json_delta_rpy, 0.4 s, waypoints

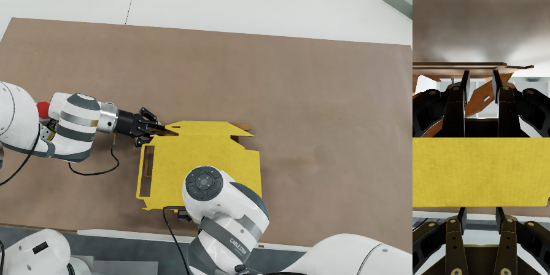R 180 3 71, 1 -1 -100, 5 -100 1, 43. L 465 161 15, 5 -87 -49, 100 5 0, 31. Camera 8 1 965, 43 2 -90, 7 -100 2

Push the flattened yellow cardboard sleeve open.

{"right": {"position": {"x": 42.5, "y": 7.2, "z": 23.0}, "rotation": {"roll": 0.3, "pitch": 1.0, "yaw": -0.1}, "grip": 0.50}, "left": {"position": {"x": -2.8, "y": 2.2, "z": -19.6}, "rotation": {"roll": 1.9, "pitch": 0.0, "yaw": 0.0}}}
